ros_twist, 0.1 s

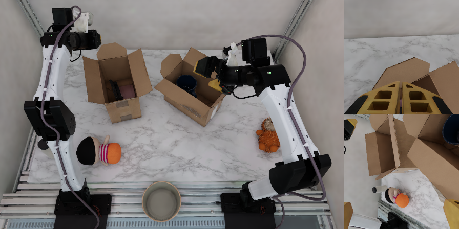R 340 -122 336, 39 72 -57, 5 -63 -77, 91. L 572 272 272, 70 -33 -63, -20 -94 27, 0. Camera -157 6 973, 49 -3 -87, -1 -100 3

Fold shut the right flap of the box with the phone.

right_twist: {linear: {x: 0.000, y: 0.000, z: 0.000}, angular: {x: 0.00, y: 0.00, z: 0.00}}
right_gripper: {position: 0.091}
left_twist: {linear: {x: 0.092, y: 0.087, z: -0.023}, angular: {x: 0.07, y: -0.53, z: -0.42}}
left_gripper: {position: 0.000}
